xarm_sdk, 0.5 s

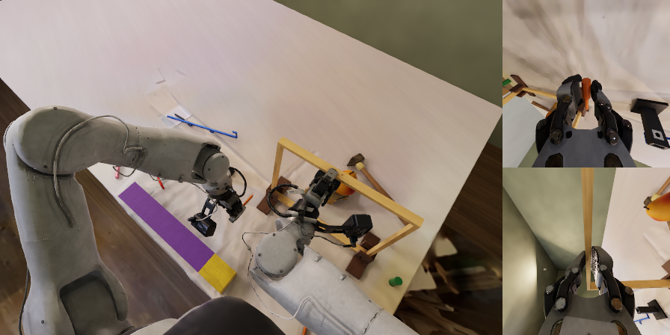R 534 80 313, 100 7 -5, -5 0 -100, 10. L 370 255 70, 1 -30 -95, -1 95 -30, 15. Camera 177 17 868, 38 33 -86, 66 -75 0
right.set_servo_cartesian([533.5, 79.8, 313.2, -92.7, 0.0, -85.8])
right.set_gripper_position(68)
left.set_servo_cartesian([369.8, 254.9, 70.0, -162.3, 0.4, -179.1])
left.set_gripper_position(107)

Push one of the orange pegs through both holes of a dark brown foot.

right.set_servo_cartesian([533.5, 79.8, 313.1, -92.7, 0.0, -85.8])
right.set_gripper_position(0)
left.set_servo_cartesian([407.8, 206.6, 34.9, -157.6, -0.1, -175.4])
left.set_gripper_position(0)
